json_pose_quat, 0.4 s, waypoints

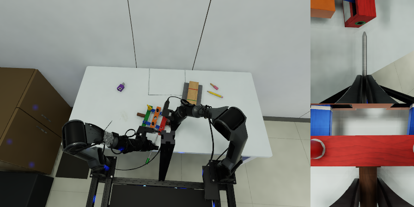R 244 -48 28, 6 24 -97, 97 -25 0, 20. L 106 54 56, 22 -56 -80, -32 -81 48, 5. Camera -179 21 1016, 49 3 -87, 4 -100 -1
{"right": {"position": [0.244, -0.048, 0.028], "rotation": [0.079, -0.783, -0.609, -0.099], "gripper": 0.020}, "left": {"position": [0.106, 0.054, 0.056], "rotation": [0.278, 0.940, -0.126, 0.151], "gripper": 0.005}}

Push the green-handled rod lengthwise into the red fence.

{"right": {"position": [0.244, -0.048, 0.029], "rotation": [0.079, -0.784, -0.608, -0.098], "gripper": 0.000}, "left": {"position": [0.099, 0.042, 0.033], "rotation": [0.272, 0.949, -0.092, 0.129], "gripper": 0.000}}
